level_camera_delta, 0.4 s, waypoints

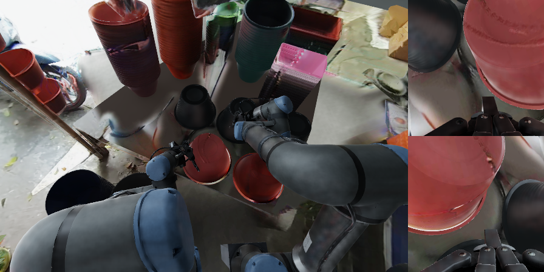R 168 828 502, -57 81 13, -44 -44 78, 0. L -93 828 354, 16 82 55, 44 44 -78, 0. Camera 1070, 2 88 47, 100 -2 0

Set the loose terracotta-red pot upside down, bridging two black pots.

R506499480502497500500 L507499471502497501500
